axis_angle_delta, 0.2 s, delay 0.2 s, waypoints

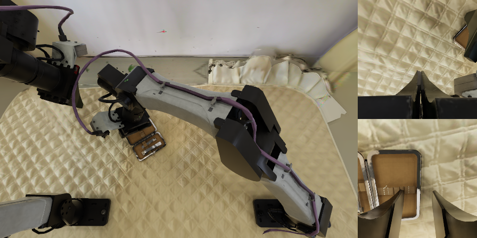R 270 155 20, -13 40 -91, 83 55 13, 38. L 282 287 153, 28 -16 -95, -31 -95 7, 0. Camera 57 -3 547, 41 2 -91, 0 -100 -2

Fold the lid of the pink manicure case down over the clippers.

right position: 0.0 0.1 -0.4; rotation: 0.72 -0.18 0.67 0.4; gripper: 0.0
left position: 0.0 0.0 -0.1; rotation: 0.24 -0.06 0.97 0.3
